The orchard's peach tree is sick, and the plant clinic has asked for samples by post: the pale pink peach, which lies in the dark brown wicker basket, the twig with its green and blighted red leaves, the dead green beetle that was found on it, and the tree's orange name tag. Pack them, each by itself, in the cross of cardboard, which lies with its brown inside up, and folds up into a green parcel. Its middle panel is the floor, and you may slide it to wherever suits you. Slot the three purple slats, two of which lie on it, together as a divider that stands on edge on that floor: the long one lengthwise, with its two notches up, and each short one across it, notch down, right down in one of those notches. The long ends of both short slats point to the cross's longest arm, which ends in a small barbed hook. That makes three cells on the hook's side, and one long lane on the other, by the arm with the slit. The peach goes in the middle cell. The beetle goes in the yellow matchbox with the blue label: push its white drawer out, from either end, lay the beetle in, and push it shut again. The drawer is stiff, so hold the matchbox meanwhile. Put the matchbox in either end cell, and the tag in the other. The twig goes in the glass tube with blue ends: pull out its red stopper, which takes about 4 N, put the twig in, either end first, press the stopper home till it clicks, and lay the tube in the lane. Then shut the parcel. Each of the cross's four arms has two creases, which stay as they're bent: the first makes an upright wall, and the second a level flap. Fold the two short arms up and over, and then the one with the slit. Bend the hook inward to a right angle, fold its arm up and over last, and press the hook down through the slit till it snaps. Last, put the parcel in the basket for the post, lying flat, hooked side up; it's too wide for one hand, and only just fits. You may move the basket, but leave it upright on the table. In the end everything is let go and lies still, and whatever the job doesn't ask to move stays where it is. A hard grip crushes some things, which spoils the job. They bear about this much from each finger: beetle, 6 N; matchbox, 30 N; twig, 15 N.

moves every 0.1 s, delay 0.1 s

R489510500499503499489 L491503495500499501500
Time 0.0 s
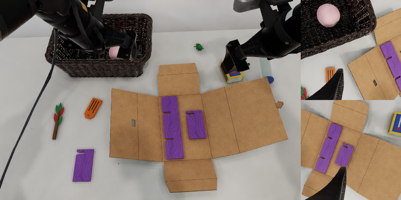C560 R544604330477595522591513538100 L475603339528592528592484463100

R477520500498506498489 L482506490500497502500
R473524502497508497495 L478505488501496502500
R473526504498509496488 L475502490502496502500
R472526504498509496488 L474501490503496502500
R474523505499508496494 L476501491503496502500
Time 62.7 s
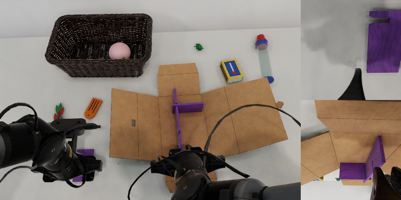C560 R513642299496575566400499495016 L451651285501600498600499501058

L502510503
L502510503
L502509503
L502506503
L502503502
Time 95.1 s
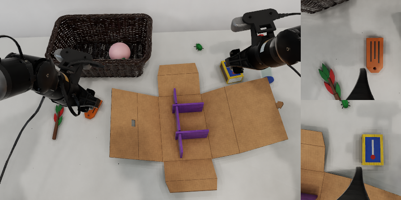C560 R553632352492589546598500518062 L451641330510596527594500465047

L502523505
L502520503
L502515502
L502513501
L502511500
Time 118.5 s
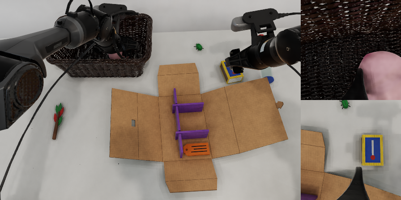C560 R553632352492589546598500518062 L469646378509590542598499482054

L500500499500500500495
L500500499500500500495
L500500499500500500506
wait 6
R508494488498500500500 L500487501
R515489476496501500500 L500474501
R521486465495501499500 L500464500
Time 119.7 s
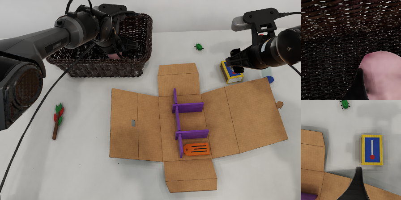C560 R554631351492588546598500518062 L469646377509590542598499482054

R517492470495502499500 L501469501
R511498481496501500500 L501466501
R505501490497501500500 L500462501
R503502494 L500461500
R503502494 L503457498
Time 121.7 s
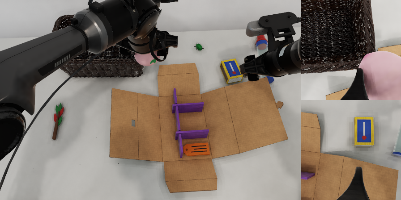C560 R559628343493591542599500516062 L494618351506591542600498491054

L524508471500495501500
L520505478500497501500
L519507478500496501500
L520511476500496501500
L522515472500495501500
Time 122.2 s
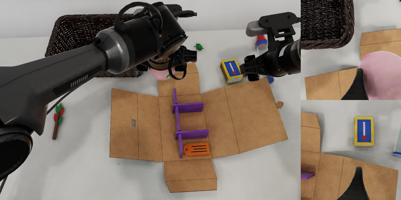C560 R559628343493591542599500516062 L503620341505590543600497495054

L518514478499497502500
L517516479499496502500
L519518477499496502500
L521519476500495502500
L517516480500497502500
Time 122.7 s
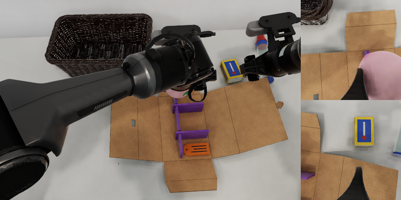C560 R559628343493591542599500516062 L512625331503591542600497499054

L514514483500497502500
L512511486500497502500
L511511488501497502500
L511509490
L509507492501498501500
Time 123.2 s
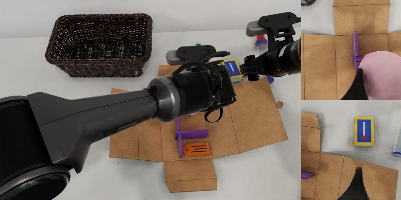C560 R559628343493591542599500516062 L518631323501591542600498502054

L507505494
L506504495
L506504496
L506505496501498501500
L505505496
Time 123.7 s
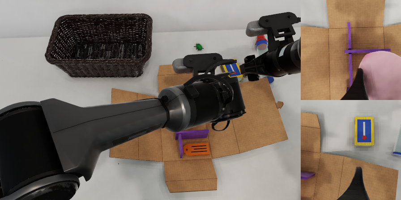C560 R559628343493591542599500516062 L522632320501591542600497503054

L503504497
L501502499
hold
hold
hold
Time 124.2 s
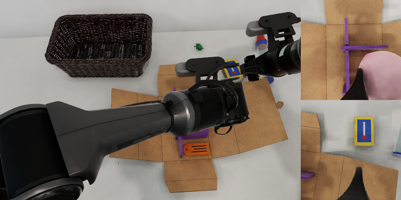C560 R559628343493591542599500516062 L523633319501591542600497504054

hold
hold
hold
hold
L500511501
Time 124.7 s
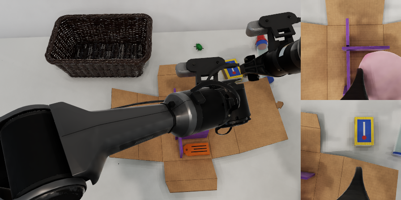C560 R559628343493591542599500516062 L522634319500590543600498504054

L500520501500499501500
L500523501
L500523500
L501520500
L501517500
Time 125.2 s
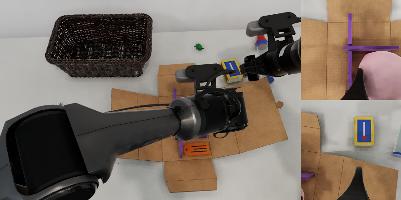C560 R559628343493591542599500516062 L522640320497590543600500506054

L501515500
L500513500
L500512500
L500512500
L500512500
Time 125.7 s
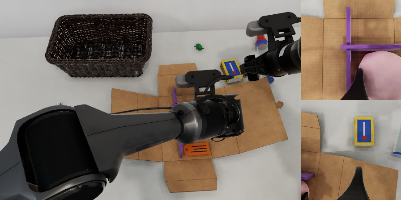C560 R559628343493591542599500516062 L522645320497590543600500506054

L499511499
L499508499
L499505499
L500503500
L499503500
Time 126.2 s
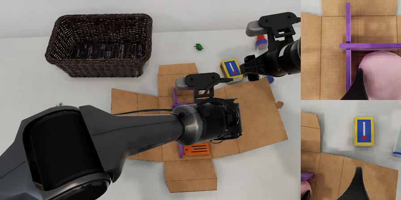C560 R559628343493591542599500516062 L522647320497590543600500506054

L499503499
L499503499
L499502500
hold
hold
hold
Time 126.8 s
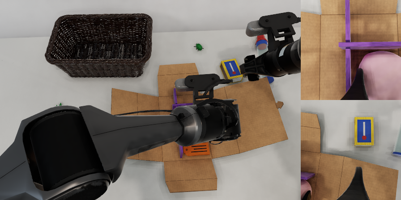C560 R559628343493591542599500516062 L522648320498590543600500505054

hold
L500500500500500501517
L500500500500500501517
L501500500500500500509
hold
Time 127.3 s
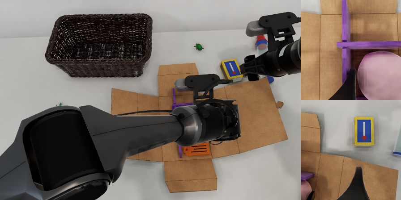C560 R559628343493591542599500516062 L522648320498590543600500505070

hold
hold
L503499501500500500510
L505498501500500500510
R494508512501499500500 L506498500500500500511
R488516523502499501500 L505498499499500501507
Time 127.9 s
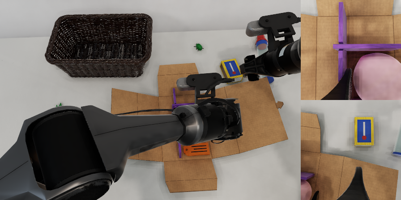C560 R559628343493590542599500516062 L524647320499590543600498505082

R489515522 L502499498
R488516523502499500500 L500489497
R487515523503499500500 L499481496
R486516523 L499476496
R490512518 L500477497
